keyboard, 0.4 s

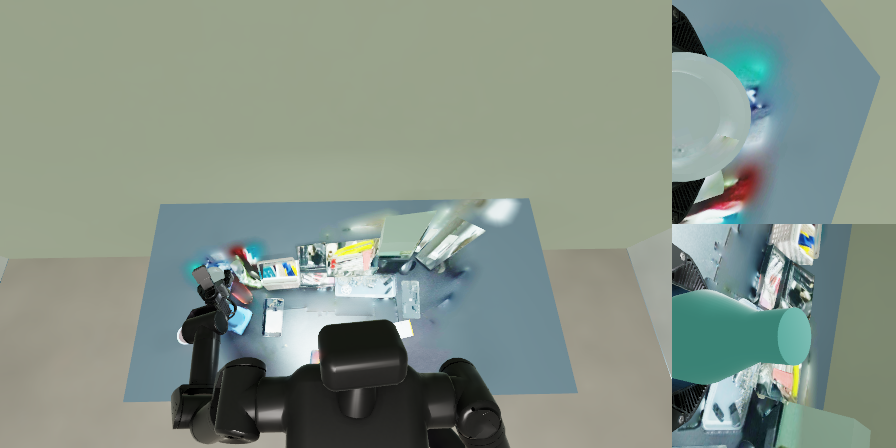R 128 1351 173, -25 56 79, 95 -2 31, 64. L -472 1407 372, -33 74 58, 86 -1 51, 85. Camera 1516, 0 92 39, 100 0 0

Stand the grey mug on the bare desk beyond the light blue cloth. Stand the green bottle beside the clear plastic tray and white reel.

R> a72 r1 w54 q9 x41 L> a83 f1 s32 q9 x42
